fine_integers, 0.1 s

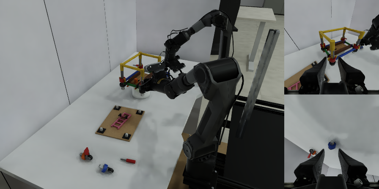R 306 -305 52, 18 -45 -87, 55 78 -29, 41. L 292 61 162, 75 -57 -34, -61 -79 0, 34. Camera -31 842 643, 34 -77 -55, -91 -41 0
30557,-30459,5242,7590,26710,-5720,4067,29151,6131,16213,21869,-7412,15348,3401

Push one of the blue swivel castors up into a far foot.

30787,-30927,3885,7685,27245,-5415,4158,29167,6128,16230,21848,-7425,15360,3498
